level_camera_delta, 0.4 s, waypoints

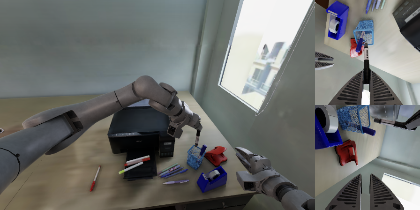R 396 510 415, 6 38 92, -22 -90 38, 24. L 209 432 501, 57 71 40, -65 10 75, 18. Base. Camera 675, 0 51 86, 100 0 0

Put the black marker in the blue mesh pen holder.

R500500500500500500501 L502560499501499501496 B500500500
